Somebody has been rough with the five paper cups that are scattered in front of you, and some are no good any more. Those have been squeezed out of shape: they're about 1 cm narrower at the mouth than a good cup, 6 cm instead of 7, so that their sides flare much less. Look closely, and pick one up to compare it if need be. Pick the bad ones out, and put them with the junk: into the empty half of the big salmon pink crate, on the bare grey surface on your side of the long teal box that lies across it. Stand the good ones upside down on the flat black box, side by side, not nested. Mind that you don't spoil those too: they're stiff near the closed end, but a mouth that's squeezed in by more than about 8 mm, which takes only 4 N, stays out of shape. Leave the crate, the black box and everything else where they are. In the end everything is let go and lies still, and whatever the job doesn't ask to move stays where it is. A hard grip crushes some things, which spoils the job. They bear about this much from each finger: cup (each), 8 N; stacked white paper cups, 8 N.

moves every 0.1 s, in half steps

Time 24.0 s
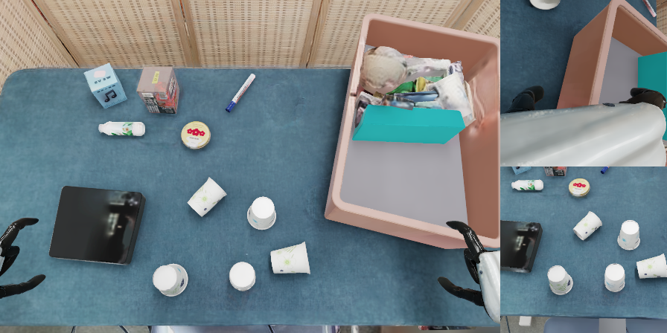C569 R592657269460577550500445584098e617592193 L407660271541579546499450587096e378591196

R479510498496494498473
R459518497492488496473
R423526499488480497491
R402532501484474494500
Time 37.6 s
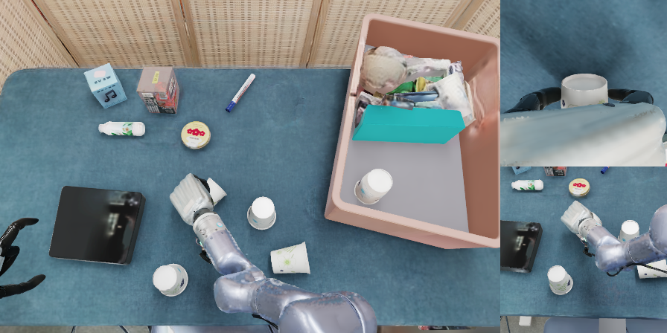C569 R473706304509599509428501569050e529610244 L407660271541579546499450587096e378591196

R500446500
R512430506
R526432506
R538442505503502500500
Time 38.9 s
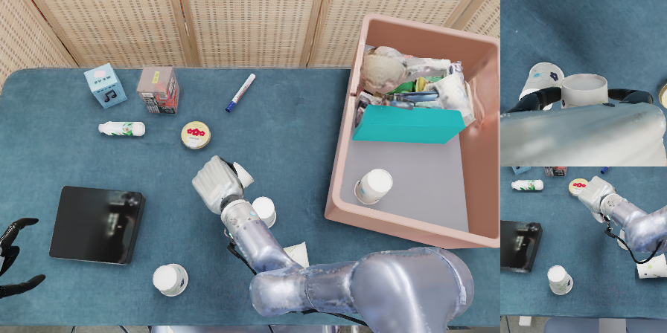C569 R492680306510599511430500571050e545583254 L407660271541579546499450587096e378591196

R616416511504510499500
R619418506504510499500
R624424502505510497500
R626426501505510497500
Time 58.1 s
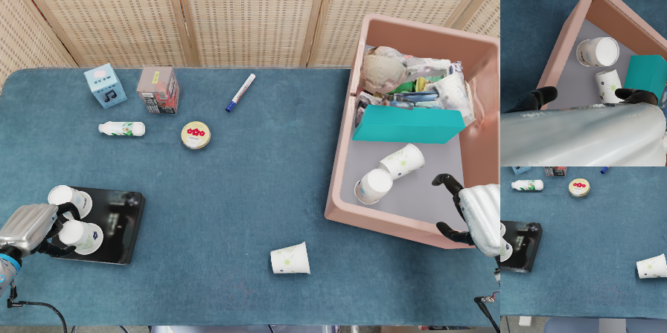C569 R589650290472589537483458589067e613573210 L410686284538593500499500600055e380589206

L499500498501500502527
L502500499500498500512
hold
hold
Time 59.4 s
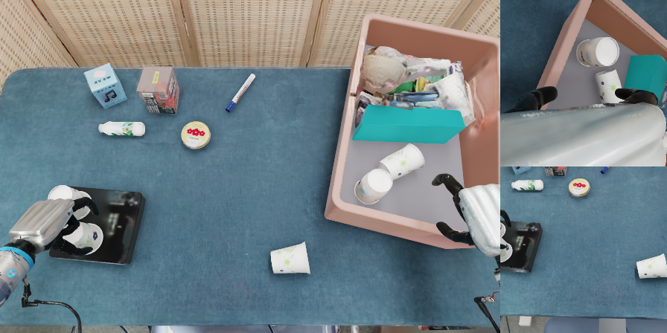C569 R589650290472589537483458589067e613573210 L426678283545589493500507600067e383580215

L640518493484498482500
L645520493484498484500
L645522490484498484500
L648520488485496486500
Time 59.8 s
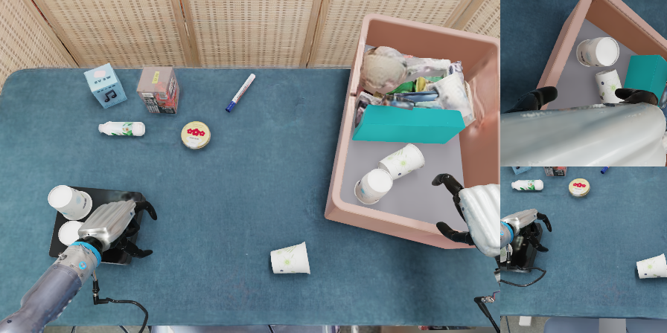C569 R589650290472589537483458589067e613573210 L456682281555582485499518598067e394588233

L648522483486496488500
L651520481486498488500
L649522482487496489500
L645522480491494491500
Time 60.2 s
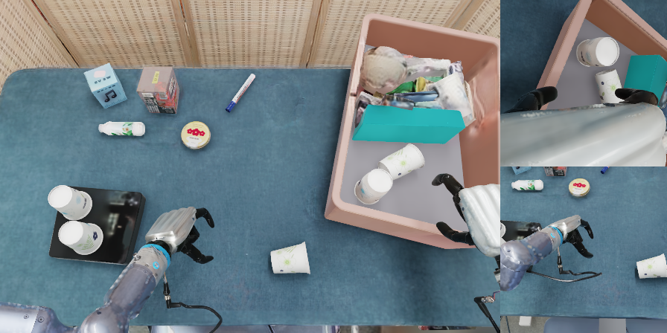C569 R589650290472589537483458589067e613573210 L486686279562576480498526596067e413599247

L641522473491494491500
L609520477494496495500
L580516482495498496500
L539510492
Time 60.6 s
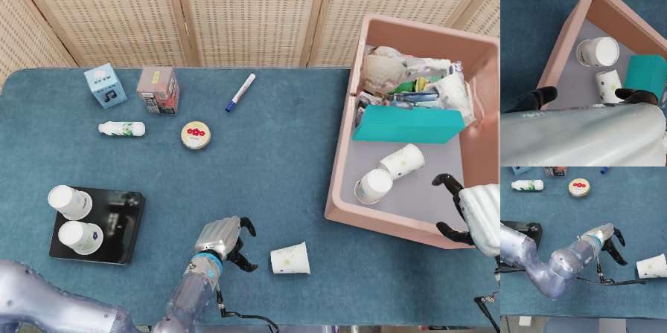C569 R589650290472589537483458589067e613573210 L506689275565573479497530595067e431609251

L512502496
hold
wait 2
L528514497499496498500
L557526491
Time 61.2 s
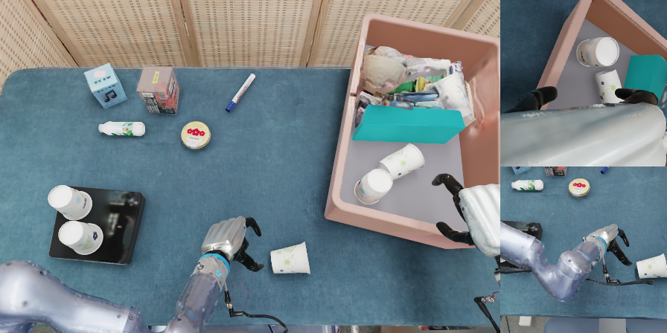C569 R589650290472589537483458589067e613573210 L510691275566572480495530595067e435611250

L562550480496500498500
L549568482
L530564486
L521552485
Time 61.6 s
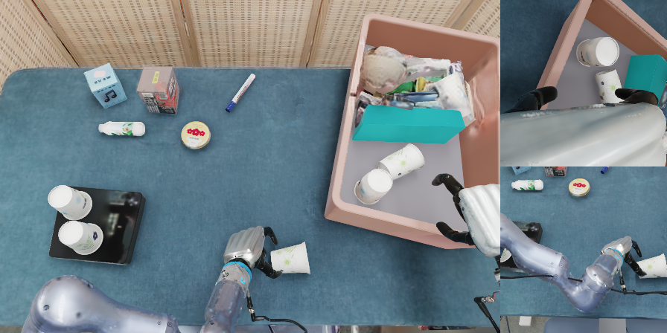C569 R589650290472589537483458589067e613573210 L519703272567572479495532595067e445619247

L513536494e527510493
L508526494e523500498
L505512497
L502506496
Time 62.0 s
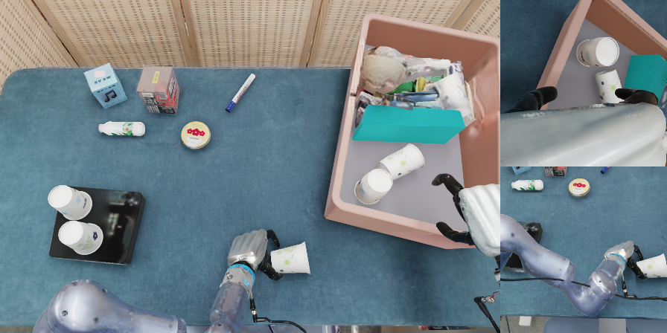C569 R589650290472589537483458589067e613573210 L520707272567572479495532595067e448620246

hold
hold
hold
hold
L500500500500500500472
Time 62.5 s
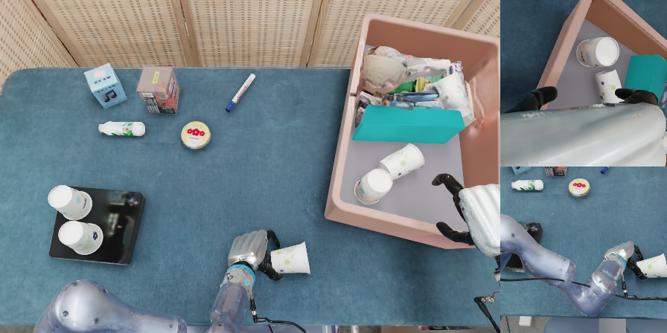C569 R589650290472589537483458589067e613573210 L520708272567572479495532595067e448620246

L500500500500500500472
L500500500500500500490
hold
hold
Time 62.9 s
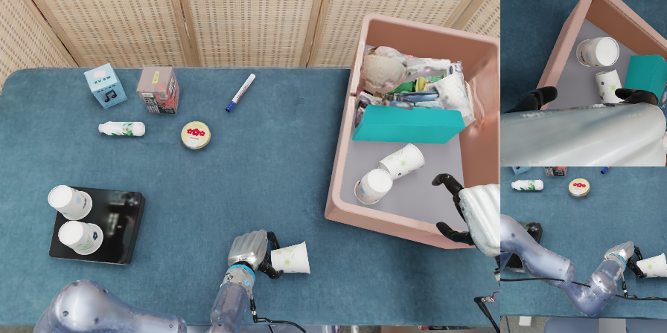C569 R589650290472589537483458589067e613573210 L520708272567572479495532595048e448620246

hold
L500476500
L500450500
L490444510502500503500
L477454516503500508500
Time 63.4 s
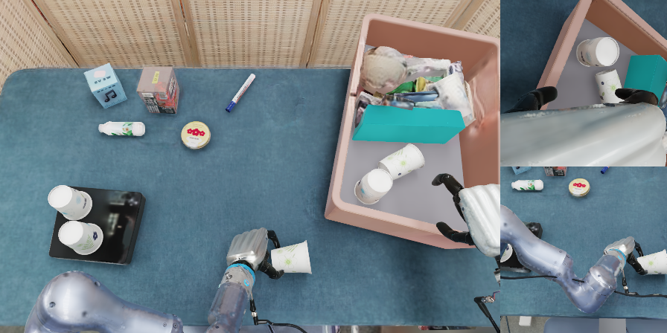C569 R589650290472589537483458589067e613573210 L519700271565573479495532595048e447615249

L453468524504504519500
L436476531505508528500e493442525
L442484532505506524500e494450519
L453490524504506519500
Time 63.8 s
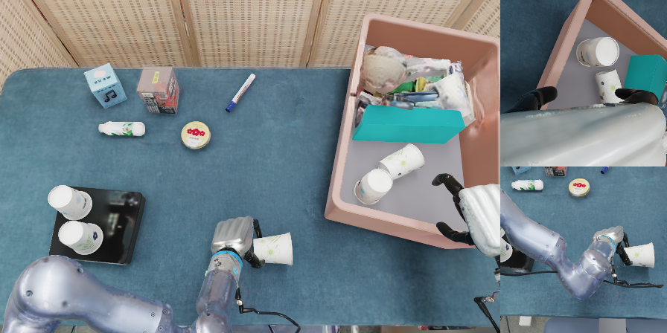C569 R589650290472589537483458589067e613573210 L508696277551583478495528596048e445606253

L475496510503504510500
L493498505
hold
hold
L479496508501504509500
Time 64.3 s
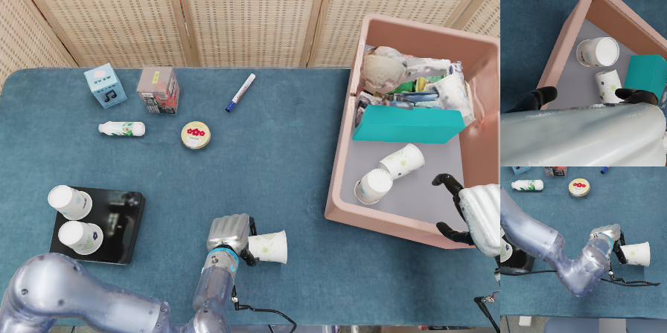C569 R589650290472589537483458589067e613573210 L506695277547585478496527596048e445604253

L460494516503506518500
L434490528506506530500
L417486532509510540500
L408480533510510545500
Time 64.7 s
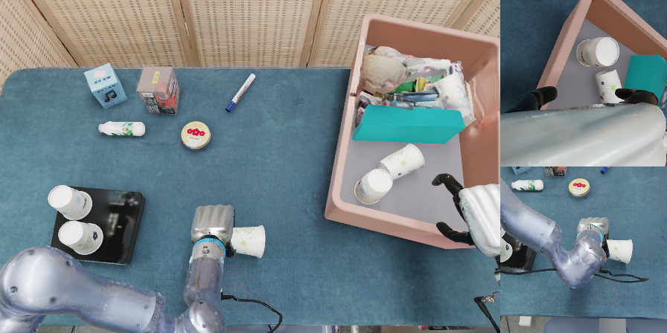C569 R589650290472589537483458589067e613573210 L491694283524595479496522597048e446598255

L407476532509508547500
L408476529509508547500
L410474529511508546500
L410474529510508549500
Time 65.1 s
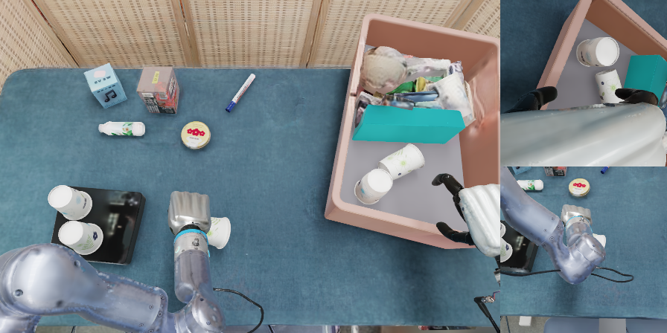C569 R589650290472589537483458589067e613573210 L472689288488598486497514599048e450593255

L409474528510508549500
L411476524509508547500
L410476522508508549500
L413474523509508550500e509520496
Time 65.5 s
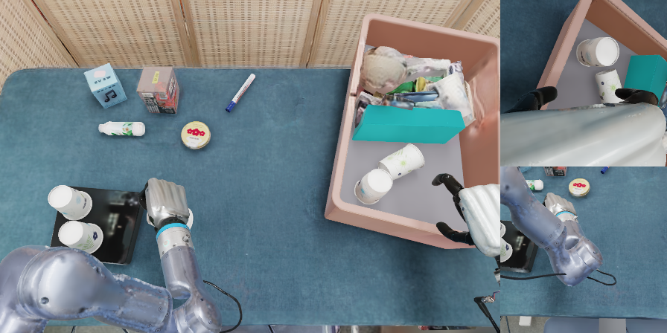C569 R589650290472589537483458589067e613573210 L453683294452588494500507600047e454593254

L413476523509508550500e507528495
L412478521509508547500
L411476519508508549500
L420482518508508546500
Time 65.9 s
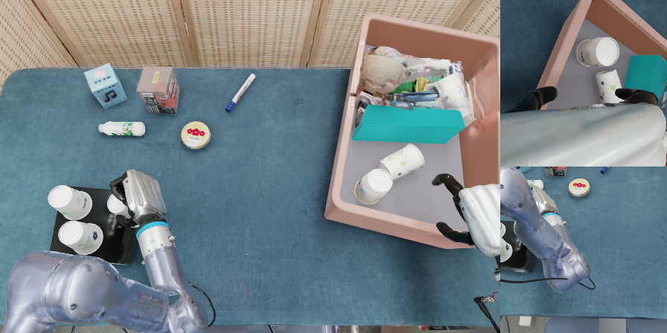C569 R589650290472589537483458589068e613573210 L435678299424565502504502600047e456599253

L428490517507508541500
L450512509503506528500
L471530504502502516500
L488540501500502507500
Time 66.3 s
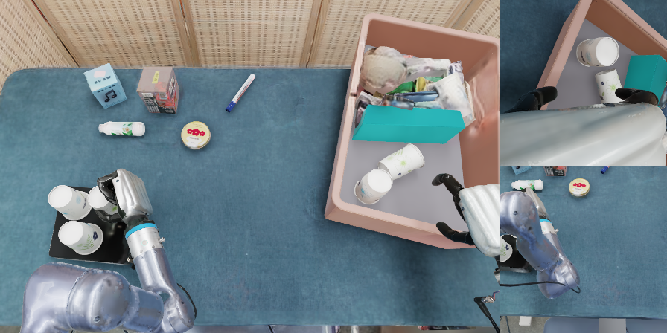C569 R589650290472589537483458589068e613573210 L425681301414551507507499600047e456608250

L498544497
L500534497
L500524497e489524491
L499512498e488514497
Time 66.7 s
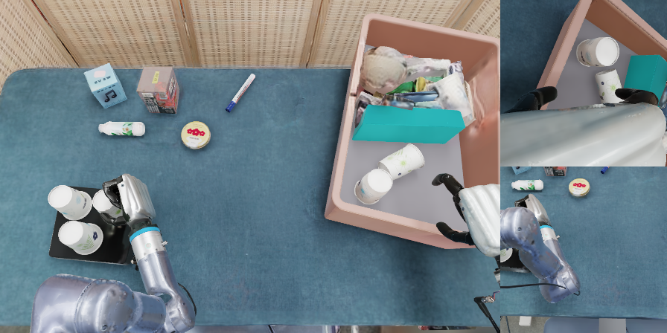C569 R589650290472589537483458589068e613573210 L425687301414550507508500600047e456614248

L500506497
hold
hold
hold
hold
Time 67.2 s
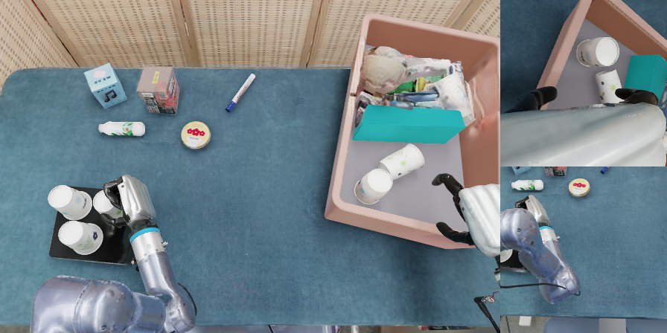C569 R589650290472589537483458589068e613573210 L425687301414550507508500600047e455615248

L500498500500500500531
L500498500500500500531
L499500498500500500514
L498498501
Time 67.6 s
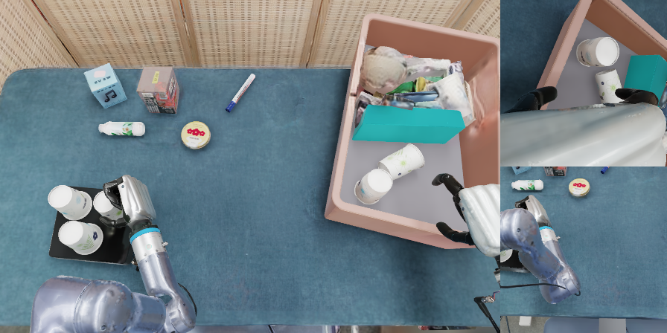C569 R589650290472589537483458589068e613573210 L425687301414550507508500600066e455614248

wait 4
L514476500
L528450497
L522440499500500490500
L509446496500502480500
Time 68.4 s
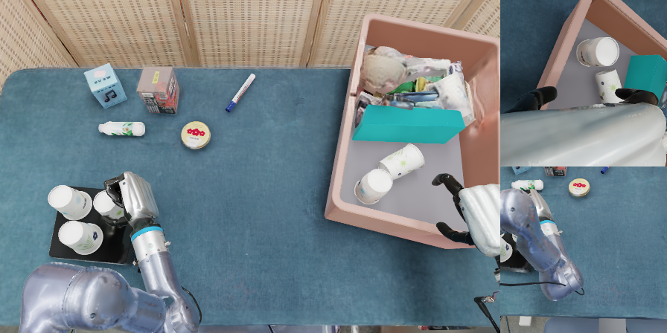C569 R589650290472589537483458589068e613573210 L429680300416553507509501600066e456607251

L485450493503506463500
L469454490504510448500
L451452483507508444500e372418510
L452456478510510441500e364434492
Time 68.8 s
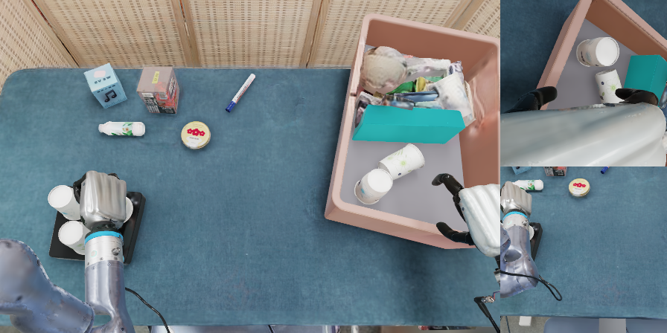C569 R589650290472589537483458589068e613573210 L425671296446583515514492599066e435589255

L451460466517510444500
L453462458519510447500
L464468452521510450500
L467470450523508457500
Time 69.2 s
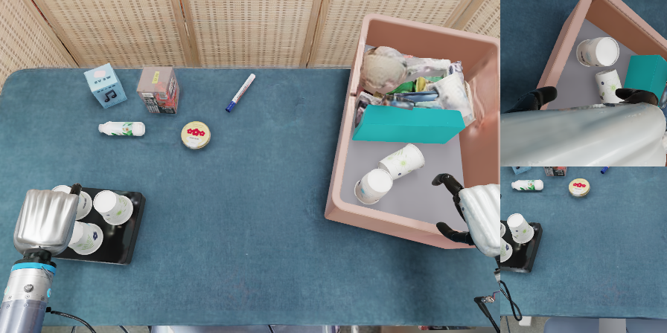C569 R589650290472589537483458589068e613573210 L417664287484594530514472595066e412586248

L479476461516506464500
L483476476509504474500e430492449
L491484491506502488500e453488465
L492494499
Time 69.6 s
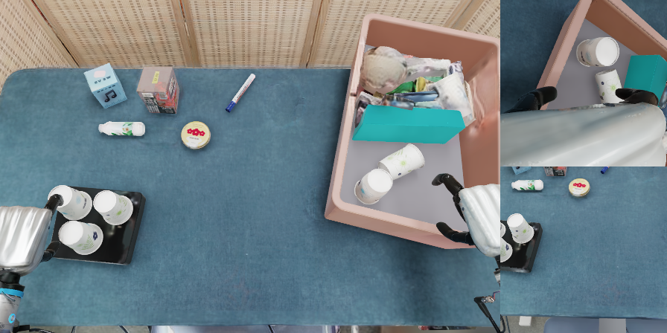C569 R589650290472589537483458589068e613573210 L414660282499593536511464593066e401587241

hold
hold
hold
hold
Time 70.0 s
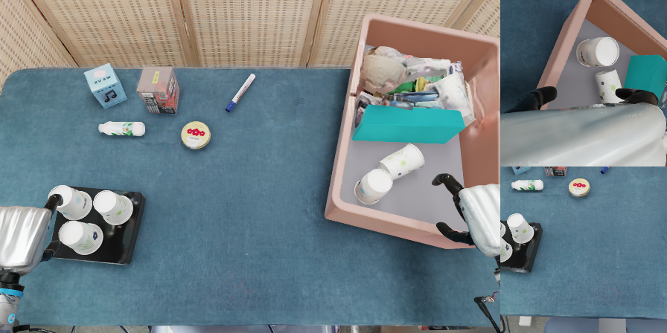C569 R589650290472589537483458589068e613573210 L414660283499593537511464592066e400588240

hold
hold
hold
hold
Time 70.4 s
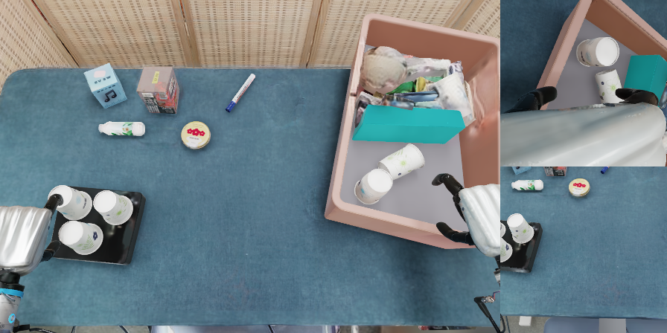C569 R589650290472589537483458589068e613573210 L414660283499593537511464592066e400588241

hold
hold
hold
hold
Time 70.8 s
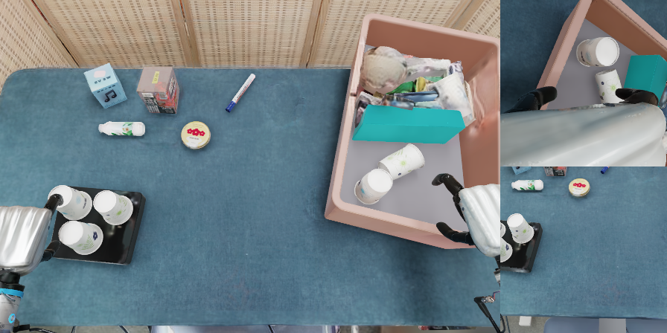C569 R589650290472589537483458589068e613573210 L414660283499593537511464592066e400588241

done
